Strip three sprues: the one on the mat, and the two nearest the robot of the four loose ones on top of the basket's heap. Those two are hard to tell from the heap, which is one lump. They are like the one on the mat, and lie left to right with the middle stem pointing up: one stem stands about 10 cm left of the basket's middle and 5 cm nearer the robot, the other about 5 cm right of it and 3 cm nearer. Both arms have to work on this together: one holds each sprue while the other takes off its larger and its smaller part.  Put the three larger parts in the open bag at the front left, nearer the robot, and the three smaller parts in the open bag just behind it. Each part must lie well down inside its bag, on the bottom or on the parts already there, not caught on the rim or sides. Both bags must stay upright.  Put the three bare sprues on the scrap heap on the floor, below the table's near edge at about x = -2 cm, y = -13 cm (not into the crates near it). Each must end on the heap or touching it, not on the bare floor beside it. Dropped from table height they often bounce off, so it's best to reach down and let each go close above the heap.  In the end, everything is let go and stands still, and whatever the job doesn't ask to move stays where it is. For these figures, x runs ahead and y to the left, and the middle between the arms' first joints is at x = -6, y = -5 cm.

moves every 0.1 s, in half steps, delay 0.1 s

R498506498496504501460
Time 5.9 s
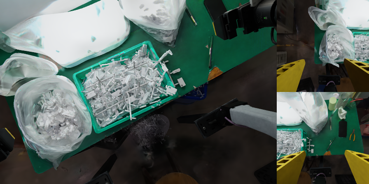C581 R563613322479587544589499545094 L404616239477589540587500549094

R495512497492510503460
R491526494485520505460
R486540488475528508479
R483550487469536509487
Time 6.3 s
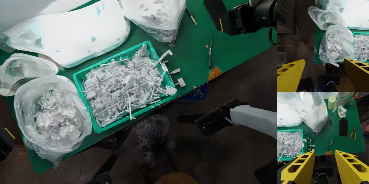C581 R562614322479588543591502540041 L404616239477589540587500549094

R485552484465540510500
R486552480463544511500
R488550478461544511500
R487550474461546511500
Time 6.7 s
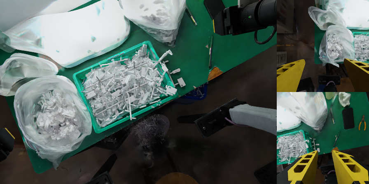C581 R559621321481592533597512523034 L404616239477589540587500549094

R485550474461544511500
R483550473461544511500
R483548473460544513500
R481546473460544513500
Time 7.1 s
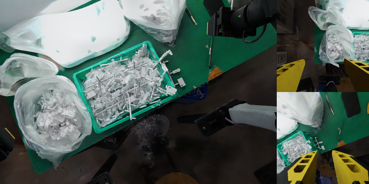C581 R557628320482596522598519499034 L404616239477589540587500549094

R481546471460544513500
R481544471460544513500
R480544469460544513500
R481542471460544513500
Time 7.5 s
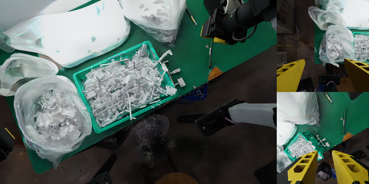C581 R555635318479597510594523476034 L404616239477589540587500549094

R481542473460544513500
R482542477460544513500
R482542477460542513500
R482542477460544513500
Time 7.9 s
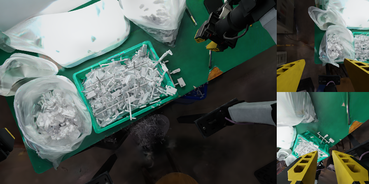C581 R552641315473596498586523454034 L404616239477589540587500549094

R482542477460544513500
R480542477460544513500
R480542477460544513500
R478542478460546513500
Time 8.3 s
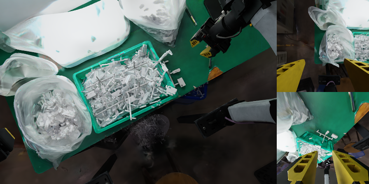C581 R549648313466593488574518435034 L404616239477589540587500549094

R478544478460546513500
R473546476460546513500
R472550477458546514500
R470552477464540512500
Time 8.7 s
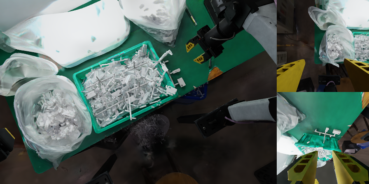C581 R546655311458589481557510419034 L404616239477589540587500549094

R470548479470534511500
R473540482475526510500
R478524488481520507500
R480520487485512505500
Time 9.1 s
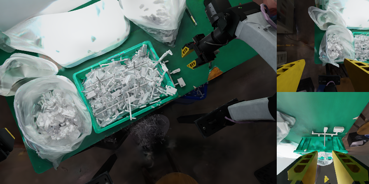C581 R543663309451584478543502410034 L404616239477589540587500549094

R481518483488506502500
R482520479488504502500
R484520478488502500500
R486518478488502500500
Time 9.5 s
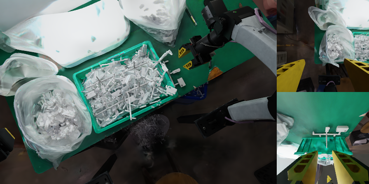C581 R541666309448583479540502408034 L404616239477589540587500549094

R488518478488502500500
R490520477488502500500
R492516479488500500500
R494510479488500500500
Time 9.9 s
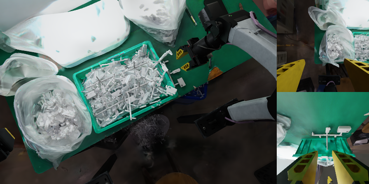C581 R539668308448583479539502408034 L404616239477589540587500549094

R497506480488500500500
R498504478488500500500
R498504478488500500500
R498504476487500498500
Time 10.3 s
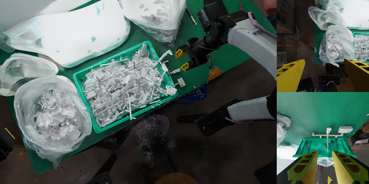C581 R538669309448583480539502408034 L404616239477589540587500549094

R499504480489500498500
R501502484491500497500
R502500489494500499500
R503500493
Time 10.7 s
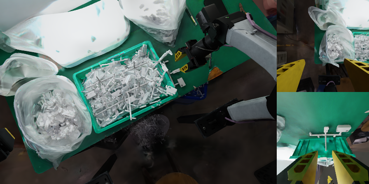C581 R538669307448582477540499408034 L404616239477589540587500549094

R501500496
hold
hold
hold
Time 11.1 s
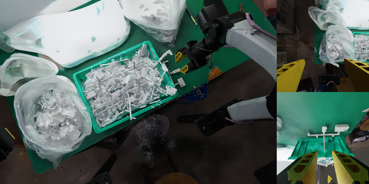C581 R538669306448582475539497408034 L404616239477589540587500549094

hold
R491516495
R480532491
R472544489
R469542497
R468534506507502503500
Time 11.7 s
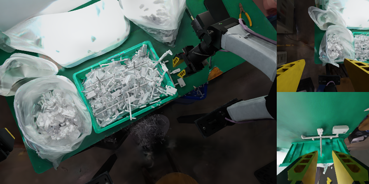C581 R536674302450582472541494409034 L404616239477589540587500549094

R474524513507502503500
R476518512507502503500
R482516511507502503500
R483516507507502503500
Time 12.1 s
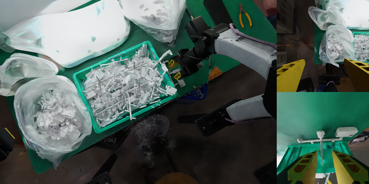C581 R533679301450582473541495409034 L404616239477589540587500549094

R485516507505502503500
R483516507
R483516507
R485512507
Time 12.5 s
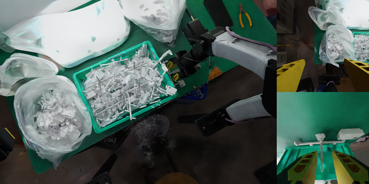C581 R532681300449582473541495409034 L404616239477589540587500549094

R487506508
R492502510
R494500509
R493500507
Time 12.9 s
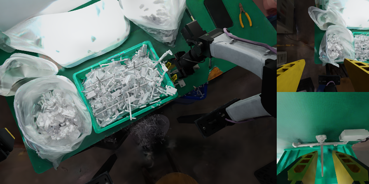C581 R531682300449582473540495409034 L404616239477589540587500549094

R495500507
R495500507
R497500505
hold
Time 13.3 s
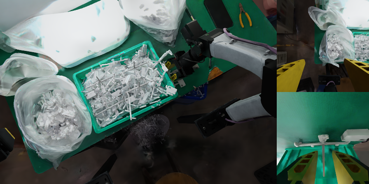C581 R530682301448582474540497408034 L404616239477589540587500549094

hold
hold
hold
R500500500500500500466
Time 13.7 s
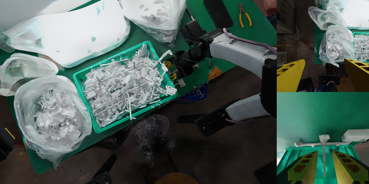C581 R530682301448582475540497408034 L404616239477589540587501549094

R500500500500500500466
R500500500500500500486
hold
hold
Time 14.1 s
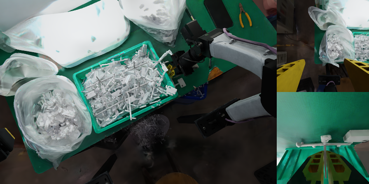C581 R530682301448582475540497408004 L404616239477589540587501549094

hold
R519496505
R536492510
R536492508
R540492509
R536490506
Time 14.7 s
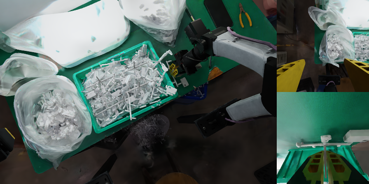C581 R534682302448582475539496408004 L404616239477589540587501549094

R538490508
R532490507
R525492506
R523494506504496499497
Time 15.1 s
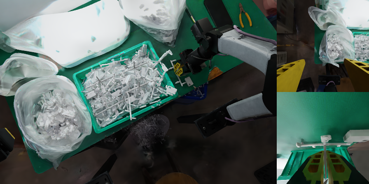C581 R538682303448581474539495408004 L404616239477589540587501549094

R524496508
R524496508
R526498508
R523500506
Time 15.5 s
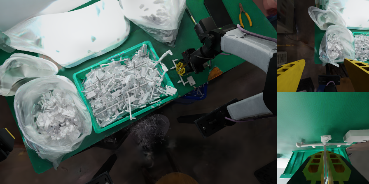C581 R541682304448581475539496408004 L404616239477589540587501549094

R519500505
R513500504
R511498502
R511498502
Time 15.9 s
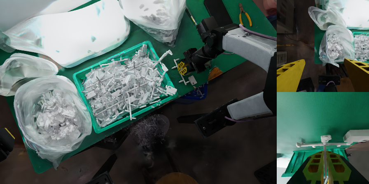C581 R542682304447581475539497408004 L404616239477589540587501549094

R511498502
R509498505
R505498505
R503498504
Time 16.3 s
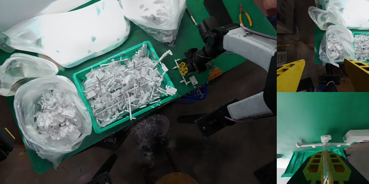C581 R543682304448582474540497408004 L404616239477589540587501549094

hold
hold
hold
hold
R500498500500500502531
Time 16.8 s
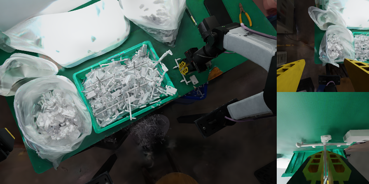C581 R543682304449582475540497409004 L404616239477589540587501549094

R500498500500500502531
R500500500504496497522
R498500500505490493500
R500500500512482486500
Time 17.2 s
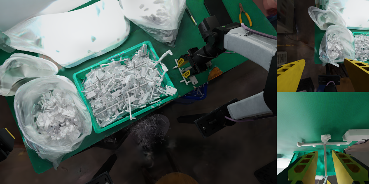C581 R544682305449582475540497409034 L404616239477589540587501549094

R500500502517474479500
R502502498520468474500
R506502497521466472500
R508502499521464470500
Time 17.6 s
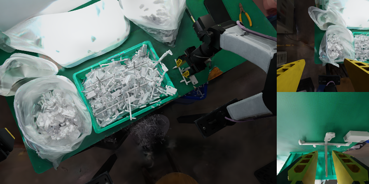C581 R543682305460588475551499414034 L404616239477589540587501549094

R508500501523464470500
R509498505525464469500
R511500504525464469500
R511498504525466467500
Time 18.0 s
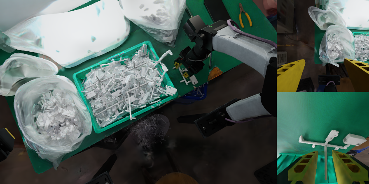C581 R543683304477595478565499424034 L404616239477589540587501549094

R509496506527466469500
R510496508527466469500
R510496510527466469500
R510494512524472473500
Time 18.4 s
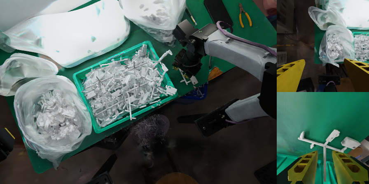C581 R544684304494599486577495437034 L404616239477589540587501549094

R508492513521476480500
R508494511514486487500
R506494509511490492500
R501494508509494494500
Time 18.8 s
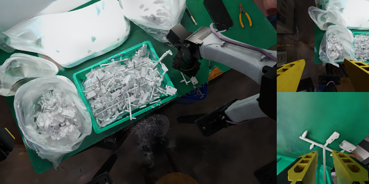C581 R545684304504600492583492445034 L404616239477589540587501549094

R499494506508496497500
R499494504506496497500
R499494504506498499500
R497494505
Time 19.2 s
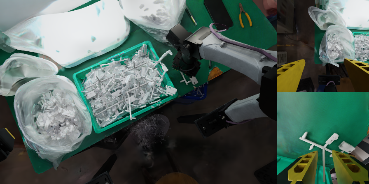C581 R545683305506600494584491446034 L404616239477589540587501549094

R497494505
R496496503
R498496502
hold
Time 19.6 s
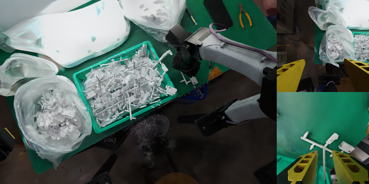C581 R545683305507600495584492446034 L404616239477589540587501549094

hold
hold
hold
R500502500500500500466 L500500500500500500460
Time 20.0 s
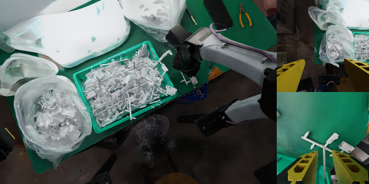C581 R545683305506600496584492447034 L404616239477589540587501549094

R500502500500500500466 L500500500500500500460
R500502500500500500485 L500500500500500500463
L500500500500500500485
L500500500500500500492
